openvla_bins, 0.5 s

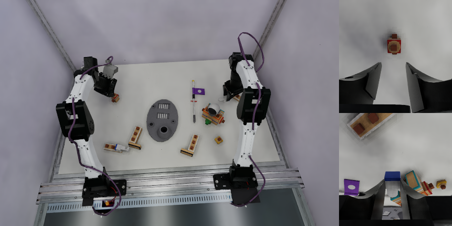R 318 -88 1078, 17 54 83, 30 77 -56, 30. L -331 -110 1083, 24 6 97, 87 42 -24, 49. Camera 974, -1 -51 -86

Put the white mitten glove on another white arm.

135 127 122 126 90 85 0 128 128 128 128 128 128 136
